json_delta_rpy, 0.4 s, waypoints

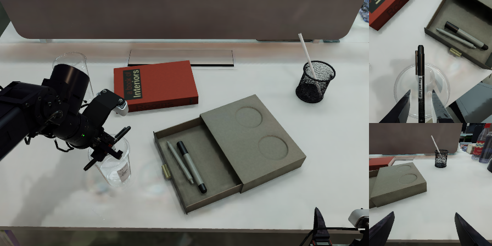R 240 -296 108, 97 3 -23, 2 -100 -4, 87. L 375 193 143, 32 -24 -92, -58 -82 1, 32. Camera -1 2 698, 62 3 -78, 2 -100 -1

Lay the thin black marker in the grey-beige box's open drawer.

{"left": {"position": {"x": 0.2, "y": 0.0, "z": -7.9}, "rotation": {"roll": -0.1, "pitch": 0.1, "yaw": 0.5}}}
